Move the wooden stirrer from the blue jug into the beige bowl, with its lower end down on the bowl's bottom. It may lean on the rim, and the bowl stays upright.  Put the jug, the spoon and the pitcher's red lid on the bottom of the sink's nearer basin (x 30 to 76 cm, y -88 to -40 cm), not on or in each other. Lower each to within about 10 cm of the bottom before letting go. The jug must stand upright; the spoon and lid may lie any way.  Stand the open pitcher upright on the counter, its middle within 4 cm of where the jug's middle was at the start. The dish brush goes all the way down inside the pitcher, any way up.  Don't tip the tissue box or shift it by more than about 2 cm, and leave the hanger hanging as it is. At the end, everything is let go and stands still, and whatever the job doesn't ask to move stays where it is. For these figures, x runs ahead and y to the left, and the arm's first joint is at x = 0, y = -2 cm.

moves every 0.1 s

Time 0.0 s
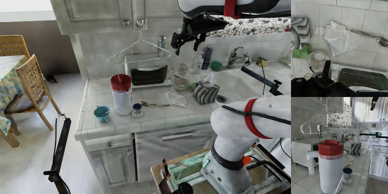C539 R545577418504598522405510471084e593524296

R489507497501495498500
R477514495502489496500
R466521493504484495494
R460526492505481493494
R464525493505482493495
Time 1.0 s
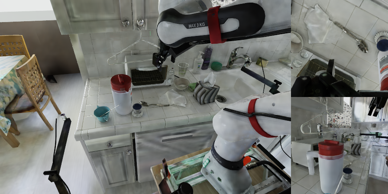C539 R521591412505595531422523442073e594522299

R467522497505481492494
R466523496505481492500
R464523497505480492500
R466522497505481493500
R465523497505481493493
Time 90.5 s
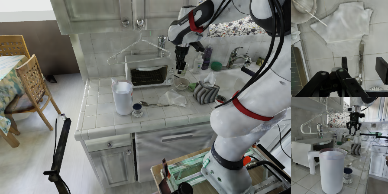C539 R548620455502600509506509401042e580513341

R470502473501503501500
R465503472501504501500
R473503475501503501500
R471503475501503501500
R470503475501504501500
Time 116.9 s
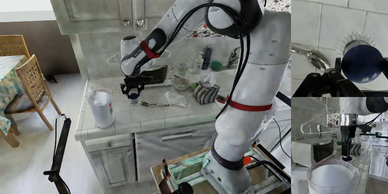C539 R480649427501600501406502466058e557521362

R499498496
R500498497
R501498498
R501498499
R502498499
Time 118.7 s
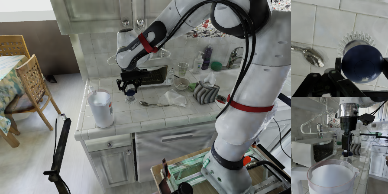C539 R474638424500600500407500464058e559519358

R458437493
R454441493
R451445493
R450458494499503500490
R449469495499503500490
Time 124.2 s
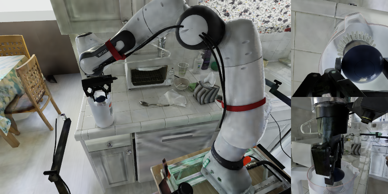C539 R435641412502600499406501465058e537533367

R492514502
R492511503
R493509503501501502514
R493507503501501502508
R492506502501501502508
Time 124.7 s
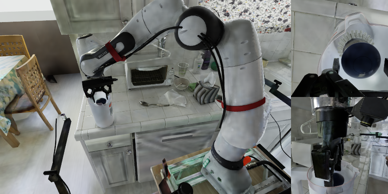C539 R435643412502600499406501465065e537534368

R492506502
R494507501
R495506501
R497504501
R498501501
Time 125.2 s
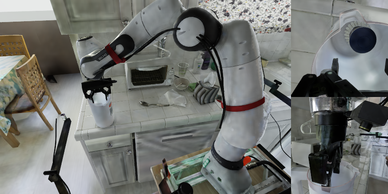C539 R434645412500600500406500466066e536534368

hold
R499498500
R499498500
R499498500
hold
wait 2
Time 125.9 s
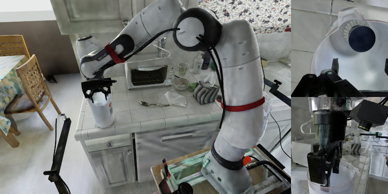C539 R433645413500600500406500466066e536534368

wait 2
R501484499
R501467499
R509447501499497499500
R518433503499495499500
R533446506499490500500
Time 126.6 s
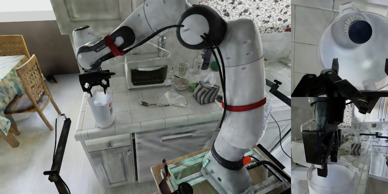C539 R433632415500600502407501464066e539532366

R545466508498485500500
R554487508497482500500
R548500503496485500500
R548505502496485500493
R547505502497484502493
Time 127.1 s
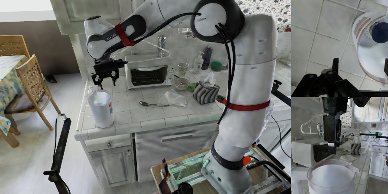C539 R448627421502600502414503450062e547526364

R550504503497482502495
R543502502497485503500
R545502503498484503500
R546503504498483503500
R550505505498481503500
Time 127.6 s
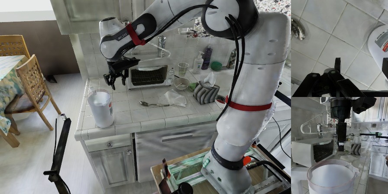C539 R462629425503600501425503434059e554522361

R542504503498485503500
R543506504499485503493
R544508505499484504493
R548511506499482504495
R539509504499486504500
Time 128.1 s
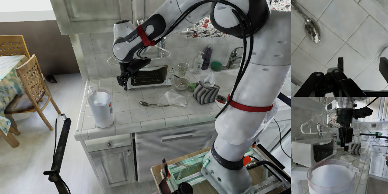C539 R476633429503600500439502421052e559519359

R539511504499485503500
R539514504499484503500
R543517506499482503500
R535513504499486504500
R536515505499486504494
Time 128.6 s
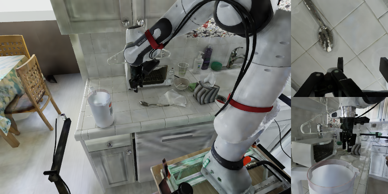C539 R489639433503600500454501411052e562518359

R536518505500485504494
R539522506500482504495
R533517504500486504500
R533520504499486503491
R532522505499485503491
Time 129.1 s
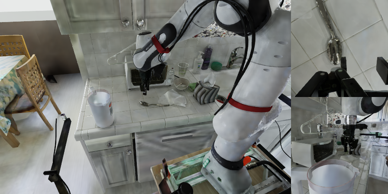C539 R500647436503600500470501405041e564518360

R535527507500483504493
R529524507500486504500
R530528507500486503500
R530529508499485503500
R530529509500484503500
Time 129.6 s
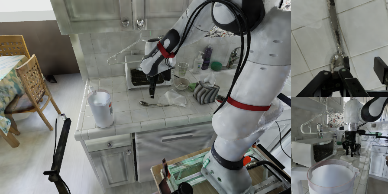C539 R511656439502600500487500401037e564519363

R529528509500486503500
R525524508500488503500
R521520506500490503500
R517515505500491503500
R515512505501492502500
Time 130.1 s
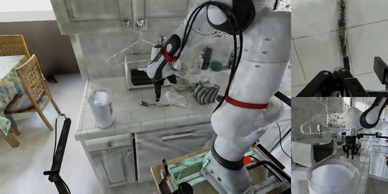C539 R518664442502600499500499400037e564521368

R513510504501494502500
R512509504501495502500
R512508503501495502500
R513508504501495502500
R513508504501495502500
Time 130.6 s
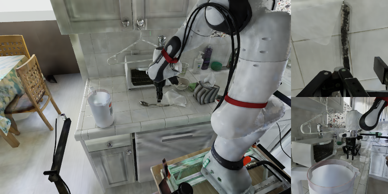C539 R520667443502600499505499400037e564522370

R512506503501496502500
R509504502501497502500
R508502501501497502500
R506501501501498502500
R506501501
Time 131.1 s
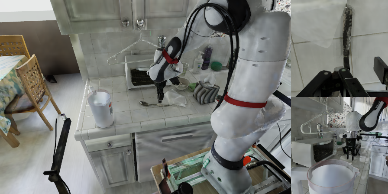C539 R522668443501600499508499400037e565522371

R506501500
R504500500
R502499499
R500498499
R499498499
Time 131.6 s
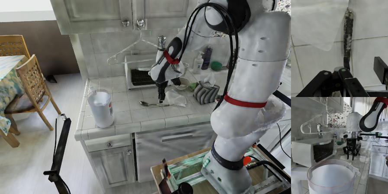C539 R523669444500600500509500400037e565522371

R499497499
R499497499
R499497499
R499498499
R499499498
